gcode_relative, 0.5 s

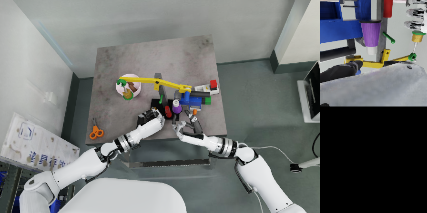R 477 -54 152, 88 47 5, -47 88 1, 34, tips -39 122 190, -45 174 208, -50 121 152, -70 125 143, -91 130 136. L 537 71 36, 94 -6 -34, -6 -100 1, 30, tips 21 96 202, 22 161 214, 33 118 159, 55 122 155, 77 127 151. Camera 123 -129 908, 44 18 -88, 9 -98 -15

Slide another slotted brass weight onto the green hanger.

T1 G91 G1 X0.0 Y0.0 Z0.0 A0.0 B0.0 C0.0 S37.5
T2 G91 G1 X-0.4 Y-0.4 Z37.7 A0.1 B0.3 C-0.1 S0.0
